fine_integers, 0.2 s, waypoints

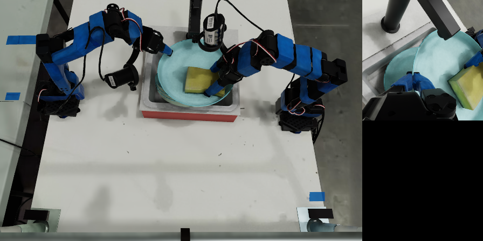R 7 -74 169, 3 55 -83, 100 -8 -1, 43. L 69 28 174, 16 -63 -76, -57 -69 45, 3. Camera -279 -17 669, 34 1 -94, 7 -100 1
742,-7420,16856,-19705,-18140,-5808,4298,6944,2779,17411,23984,-6902,4603,286

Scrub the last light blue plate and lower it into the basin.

861,-7550,15440,-19486,-17938,-6097,4086,6964,2769,17564,24070,-6946,4556,0
